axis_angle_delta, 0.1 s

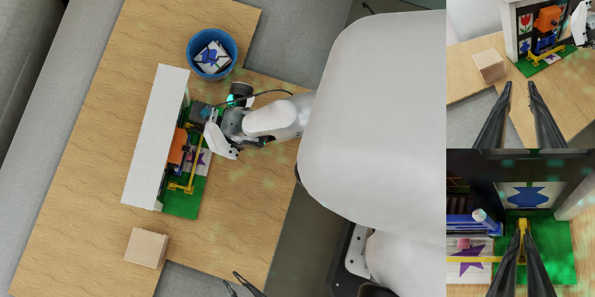R 322 -53 44, 75 8 -65, 10 -99 0, 4. L 164 182 153, 85 -47 -26, -48 -88 0, 18. Camera 202 130 955, 6 -17 -98, -94 -34 0

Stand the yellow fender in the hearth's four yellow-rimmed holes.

right position: 0.1 0.0 -0.1; rotation: -0.91 -0.41 -0.09 0.2; gripper: 0.0
left position: 0.0 0.0 0.0; rotation: 0.01 -0.74 -0.68 0.1; gripper: 1.7
